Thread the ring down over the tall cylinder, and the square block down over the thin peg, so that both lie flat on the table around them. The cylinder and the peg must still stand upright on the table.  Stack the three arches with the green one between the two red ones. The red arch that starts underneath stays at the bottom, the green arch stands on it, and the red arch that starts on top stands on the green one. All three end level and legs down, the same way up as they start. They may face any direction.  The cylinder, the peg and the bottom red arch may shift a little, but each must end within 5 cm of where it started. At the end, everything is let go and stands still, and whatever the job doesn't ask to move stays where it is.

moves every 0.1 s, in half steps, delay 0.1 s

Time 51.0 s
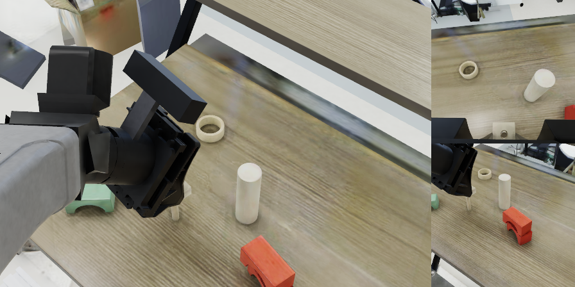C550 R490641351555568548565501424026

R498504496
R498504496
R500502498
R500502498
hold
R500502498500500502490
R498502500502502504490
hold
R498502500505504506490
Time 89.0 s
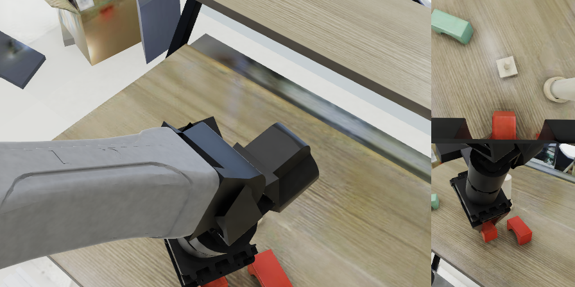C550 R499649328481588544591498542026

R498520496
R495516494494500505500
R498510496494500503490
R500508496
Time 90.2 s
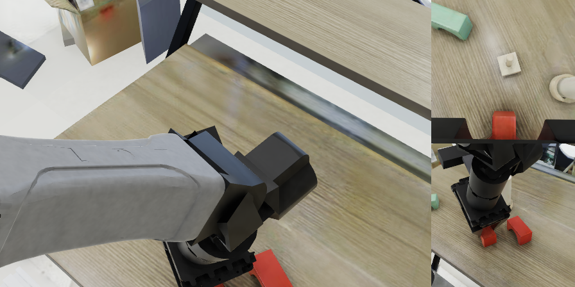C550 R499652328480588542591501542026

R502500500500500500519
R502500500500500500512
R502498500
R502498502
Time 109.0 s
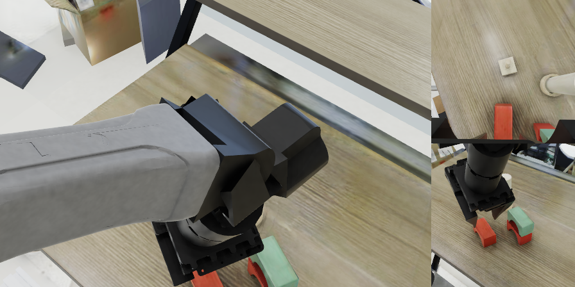C550 R499642327480589542591501541044

R500512504
R499540508
R495566507
R488566499497502506500
R485542493495502508500
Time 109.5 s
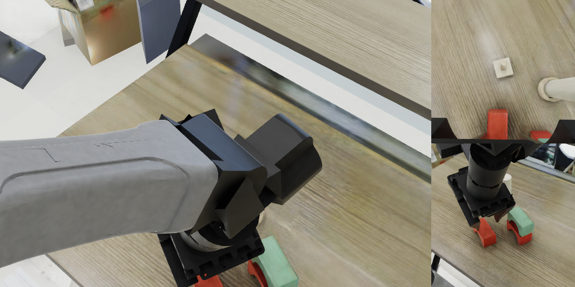C550 R500648329483588545591496542044

R485524491493502509500
R496508498
R500504500
R500504498
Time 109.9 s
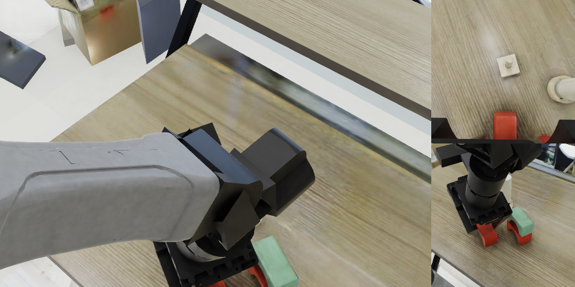C550 R499651328481588543591499542044

R500504498
R500502500
hold
hold
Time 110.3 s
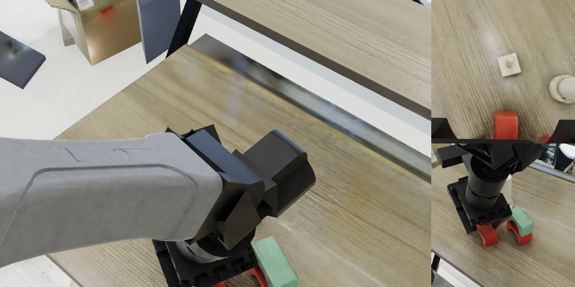C550 R498652328480588542591500542044

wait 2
R513482511506500495500
R524468520509500489500
R522456520509500489500
R517448515507500491500
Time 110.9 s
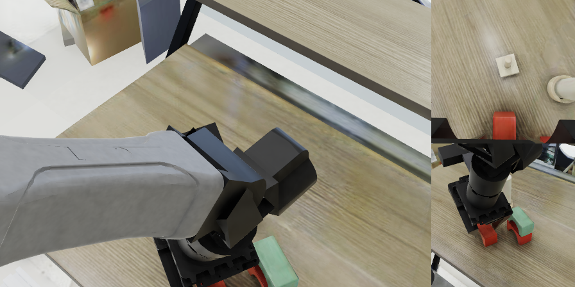C550 R499651328481588543591499541044

R511426507505500493500
R508408503505500493500
R510432501505500493500
R510464497506498495500
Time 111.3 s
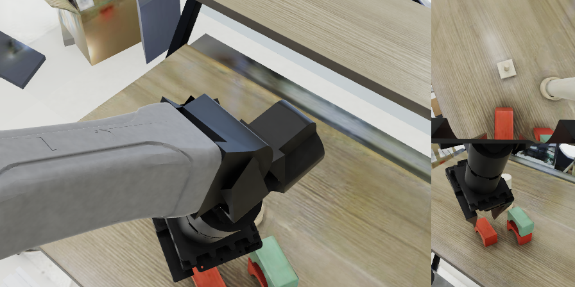C550 R499642328481588542591500541044

R503492490500498500500
R501498488500496502500
R502502496
R502508500
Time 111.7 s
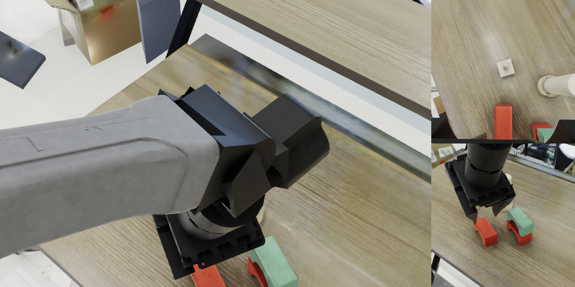C550 R499640327481589542591501541044

R500512502
R498512502
R496512498
R494510497
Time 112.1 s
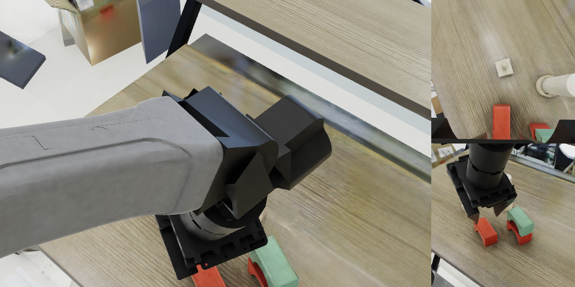C550 R500641328481589542591500541044

R496508498
R496508498
R496506498
R496504498
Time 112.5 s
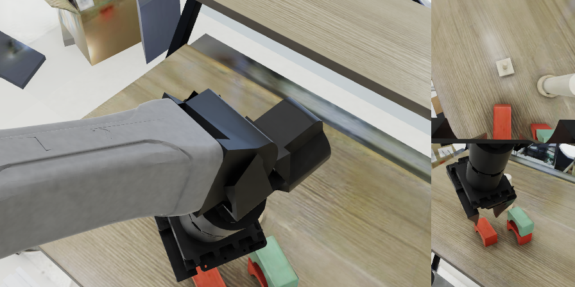C550 R500642327481589542591500542044

hold
hold
hold
hold
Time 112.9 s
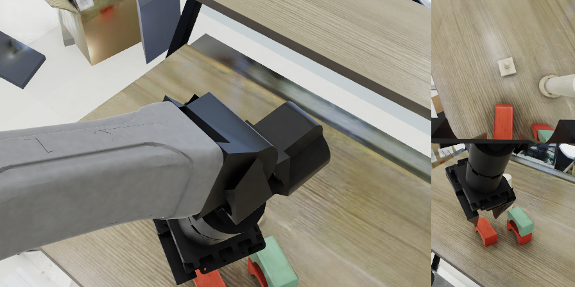C550 R500642327480588542590500543044

hold
R500512502
R501540506
R497564506
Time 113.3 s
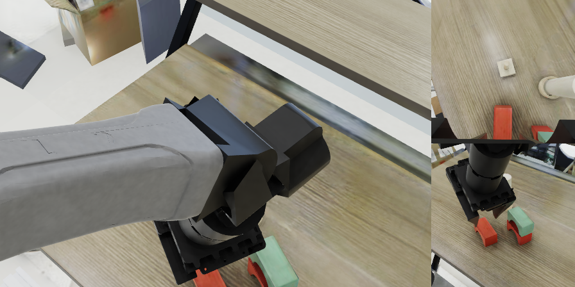C550 R500643328481588543590499543044

R490564501496502504500
R488538497494502505500
R490512499
R496500502
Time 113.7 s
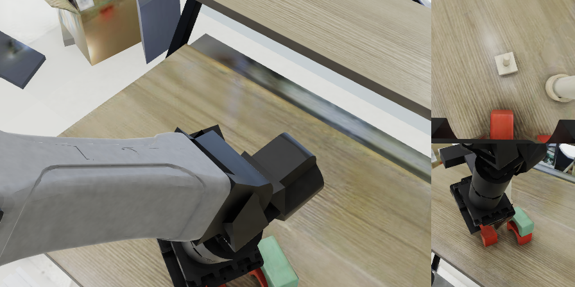C550 R500652328480588543590499543044

hold
hold
hold
hold
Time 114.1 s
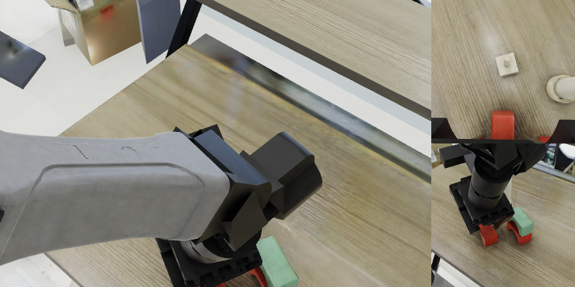C550 R499652328480588543590500543044

hold
hold
hold
hold
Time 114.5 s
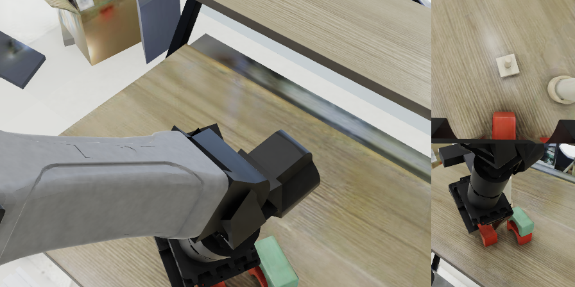C550 R499652328480588543591501542044

R502500500500500498475
R502500500500500500475
R502500500500500500489
R500500500500500500493
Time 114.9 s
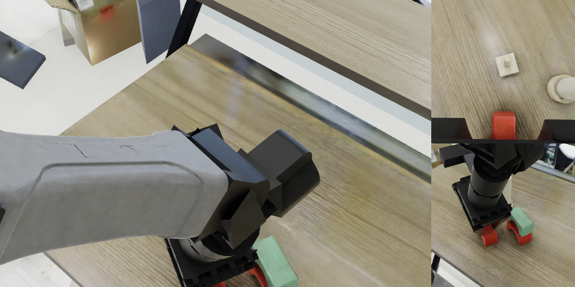C550 R499652328480588542591500542027

R500500500500500500493
R500500500500500500493
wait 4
R511484509504500496490
R524468518509500491490
R524454518509502491490
R519444512507502491504
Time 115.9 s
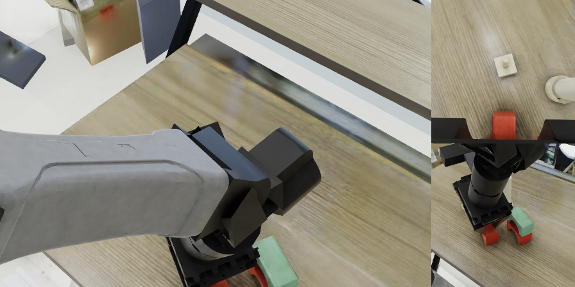C550 R500651329481588543591499542026

R516418505507502493500
R522392500507502491500
R547378504509502491500
R563378507509500493490
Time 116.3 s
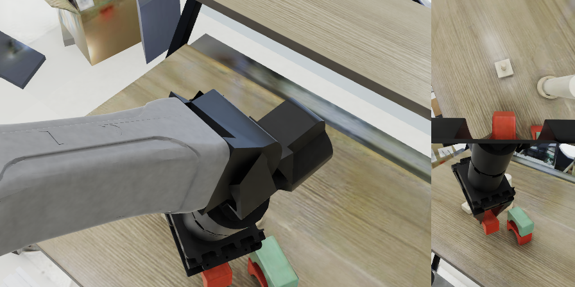C550 R501640328480589542592501540026

R577408505507498493490
R581440505507496493504
R570462502506494495500
R546472502506492495500
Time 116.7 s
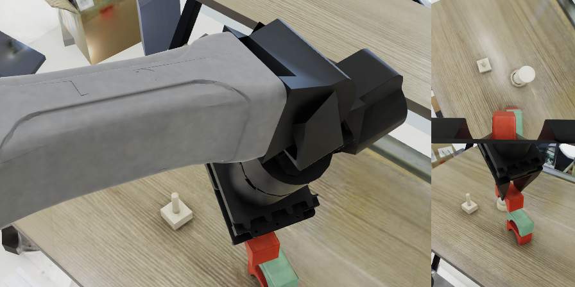C550 R513626328484589543593499537026

R526496504506492497500
R512512503506494499490
R508522501504496504490
R504526502503498506504
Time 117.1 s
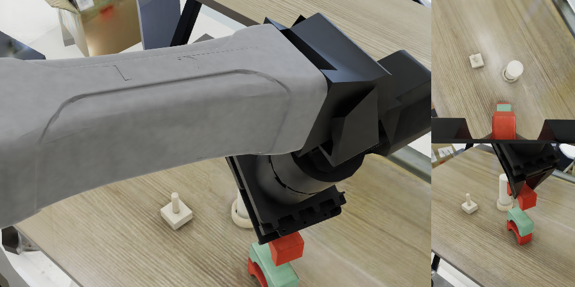C550 R518626328484589543592498539026

R498530498503498508500
R496526498503498506500
R496522498
R494522501504498504490
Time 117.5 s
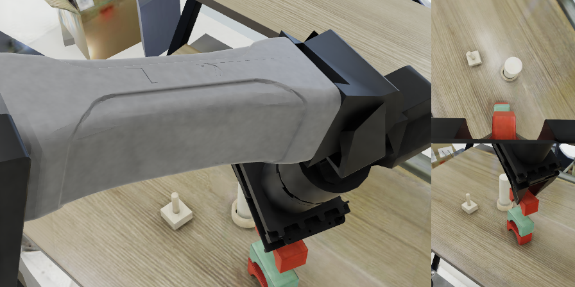C550 R519630328483589542592499539026

R494524501
R494520501503498506504
R494514501
R494508501
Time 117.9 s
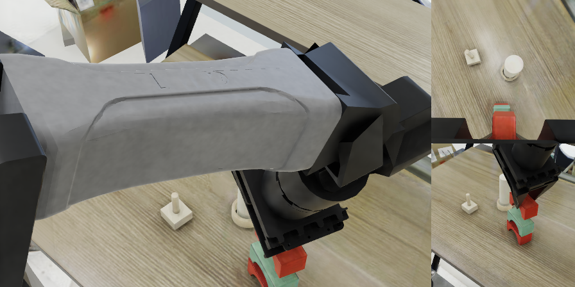C550 R519633328482589542592500539026

R494506501
R494504501504498502490
R494504501
R496502500504498502504
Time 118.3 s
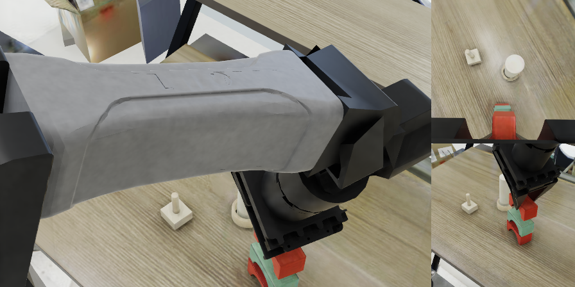C550 R519633327481589542592501539026

hold
hold
hold
R500500500502500500490
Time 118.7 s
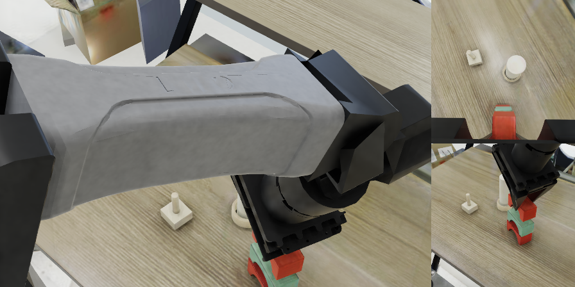C550 R518633328480588543592501540026

hold
R500498500500500500504
hold
hold
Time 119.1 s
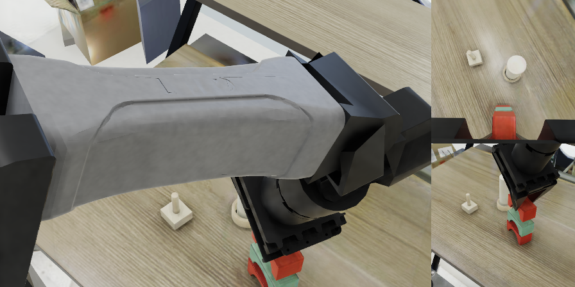C550 R518634328480588543592501540026

R500504500
R500510500498500498490
R498516500
R496514498496500500504
R496516496
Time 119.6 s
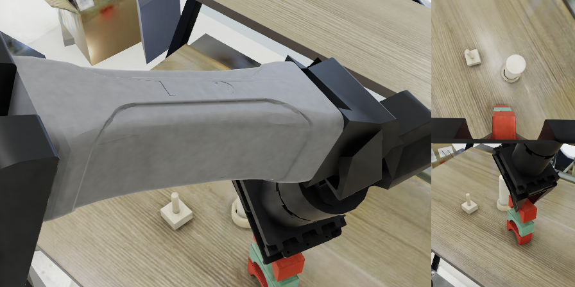C550 R519635328481588544592500540026

R500518496
R498516496
R498510496496500500490
R498508496
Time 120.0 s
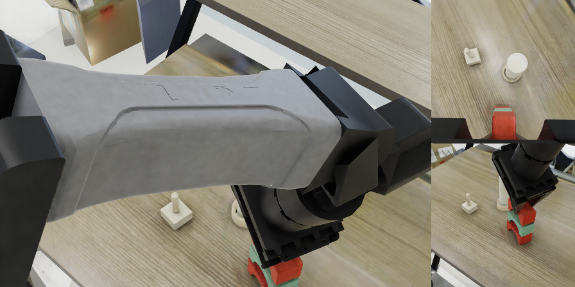C550 R518637328481588544592500540026

R498506496496500500504
R498506496
R500504498
R500504498
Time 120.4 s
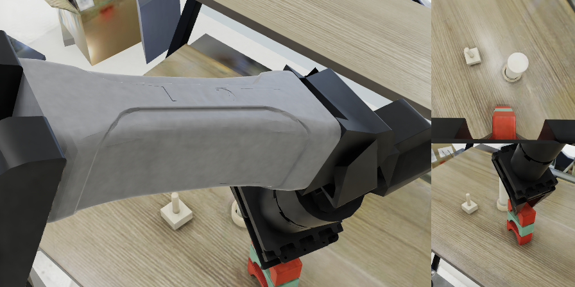C550 R518637328481588544592500540026

R500504498496500500490
hold
R500504498498500500504
hold
hold
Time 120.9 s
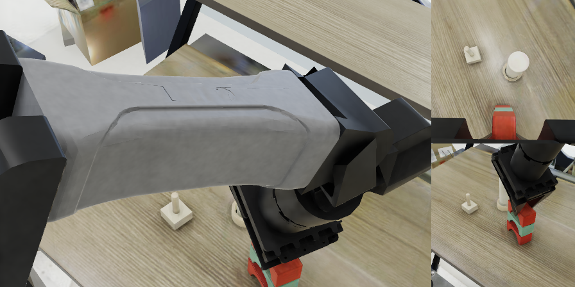C550 R518637327481588543591500540026

hold
R498502500500502502490
R500502500500502502518
R500500500500502502519
R498500500500500502514
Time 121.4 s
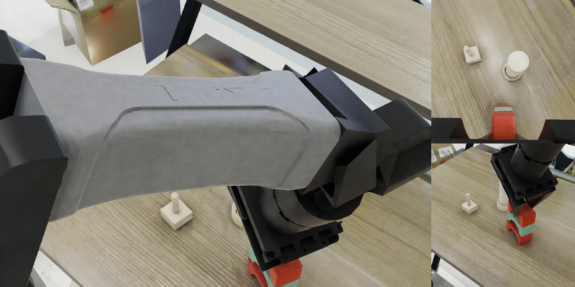C550 R518637327481589542592500540039

hold
hold
hold
hold
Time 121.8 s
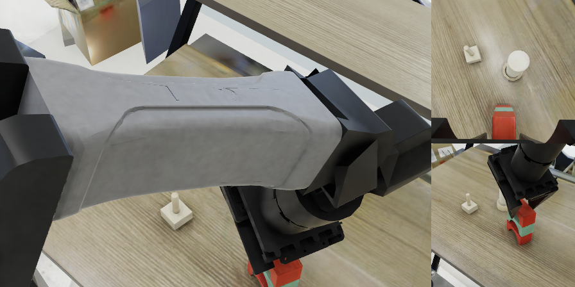C550 R518638327481589542592501540044

hold
R508484505504500496500
R519468510505500490500
R517454511505500490500
R517440511505500490500
R510414505505502490500
R506390499507502487500
R495408490507502487500
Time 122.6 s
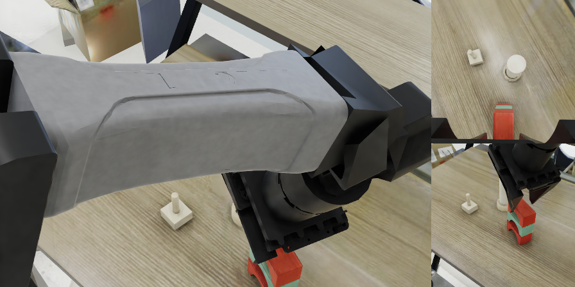C550 R518631327480589542592502540044

R489438487507500487500
R480468482503500494500
R482478483
R482484483
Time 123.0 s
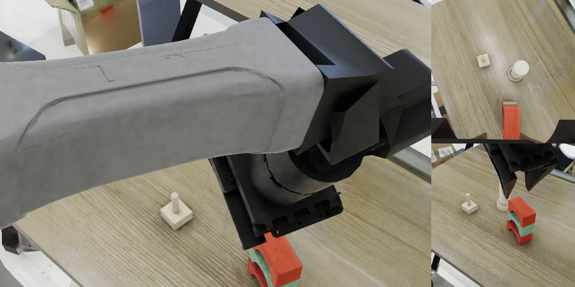C550 R515623325482589543592500540044

R482488481502500496500
R482492481
R487492485502498498500
R487490487
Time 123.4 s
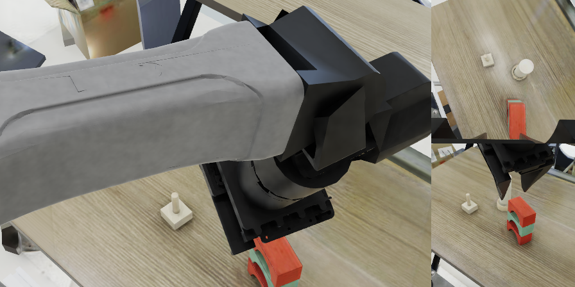C550 R513622323482589543592500539044

R487486487502498498500
R487486489
R493486491
R497488494
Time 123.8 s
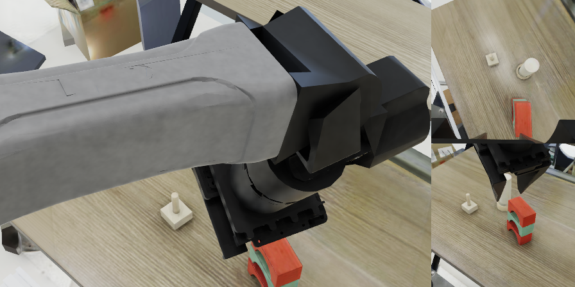C550 R511621322480589542592502539044

R498490496
R498490496
R498490496
R500492496
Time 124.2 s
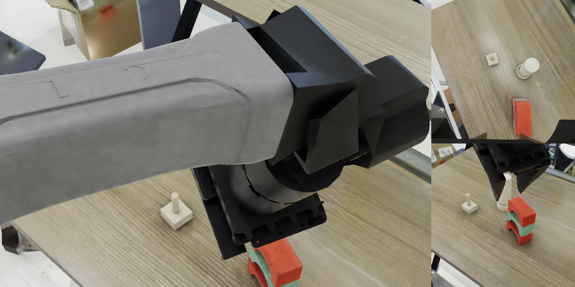C550 R511621322481589542592501539044

hold
hold
hold
hold
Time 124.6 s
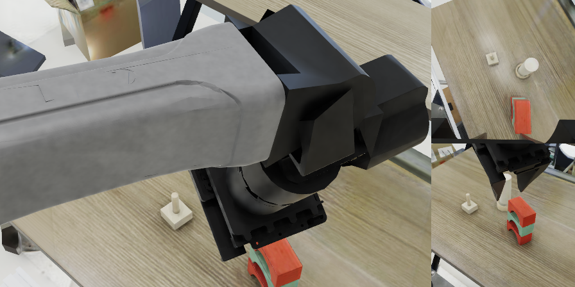C550 R511620321482589543592499540044

hold
hold
hold
hold
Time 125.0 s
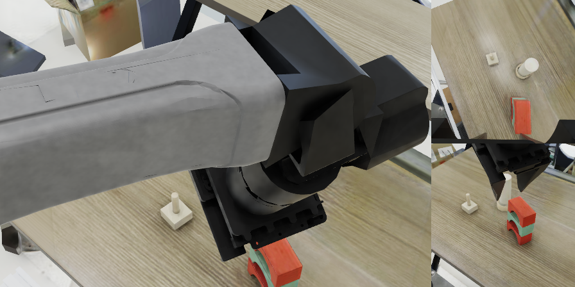C550 R511620321482588543592499540044

hold
hold
hold
hold
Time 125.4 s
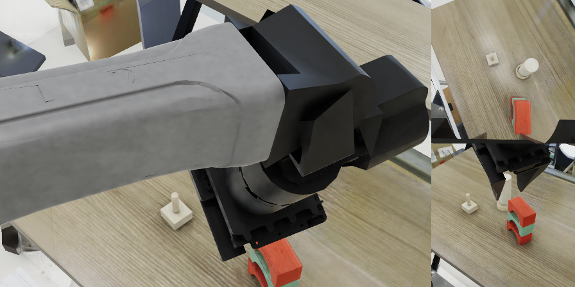C550 R511620321482588543592499540044

hold
hold
hold
hold
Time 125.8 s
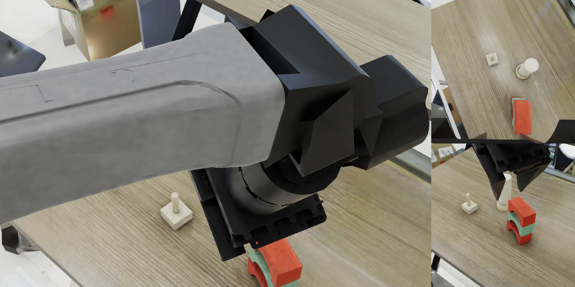C550 R511620321482588543592499540044

done
